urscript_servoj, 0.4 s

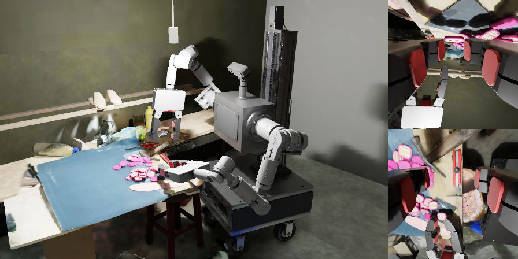R joints 50 83 146 77 138 -79 -40, 453 -216 129, 14 1 -99, -99 -3 -14, 106. L joints -102 -93 106 -123 -59 82 -144, 508 -22 51, 20 -94 -27, 98 21 0, 47. Torso joints 78. Base. Camera 1000 1546 855, -36 -87 -34, -92 38 0
servoj([0.8775, 1.4559, 2.5509, 1.3362, 2.4127, -1.3762, -0.6954]) # right
rq_move(1) # right
servoj([-1.7736, -1.6291, 1.8520, -2.1528, -1.0293, 1.4379, -2.5184]) # left
rq_move(141) # left
set_torso([0.078])
set_base([0.000, 0.000, 0.0000])

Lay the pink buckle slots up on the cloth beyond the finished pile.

servoj([-1.8969, -1.6282, 1.8818, -2.1127, -0.9897, 1.4715, -2.6200]) # left
rq_move(143) # left
